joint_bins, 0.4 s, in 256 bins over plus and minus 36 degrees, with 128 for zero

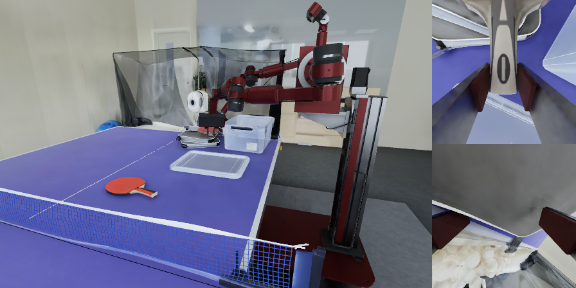R joints -14 90 -132 -40 111 -47 -27, 712 -480 58, 51 35 -79, 52 61 60, 92. L joints 6 116 19 -32 -101 55 7, 581 -117 108, 20 -30 -93, -90 -43 -5, 30. Camera 89 1238 482, 31 -91 -29, -95 -32 0

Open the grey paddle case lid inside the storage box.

134 123 126 128 123 116 136 255 127 125 128 120 131 125 123 0
